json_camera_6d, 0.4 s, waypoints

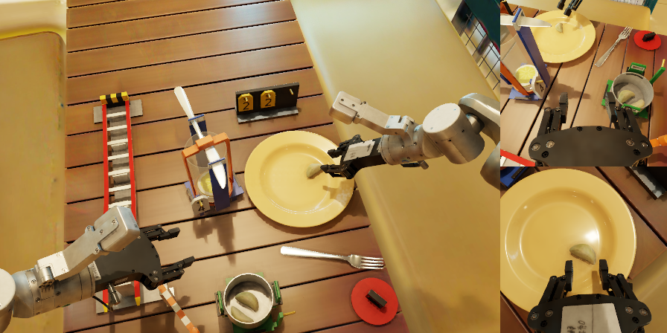R 164 -12 859, -58 14 80, 43 -78 45, 32. L -113 126 661, 76 -15 63, 49 76 -42, 45. Camera 809, 0 -50 -87
{"right": {"position": [0.164, -0.012, 0.859], "rotation": [-0.688, -0.607, -0.396, 0.432, -0.782, 0.449], "gripper": 0.032}, "left": {"position": [-0.113, 0.126, 0.661], "rotation": [0.415, -0.636, -0.651, 0.495, 0.758, -0.425], "gripper": 0.045}}

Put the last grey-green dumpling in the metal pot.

{"right": {"position": [0.152, -0.022, 0.870], "rotation": [-0.765, -0.314, -0.562, -0.011, -0.867, 0.499], "gripper": 0.031}, "left": {"position": [-0.113, 0.126, 0.661], "rotation": [0.414, -0.637, -0.650, 0.496, 0.756, -0.426], "gripper": 0.046}}
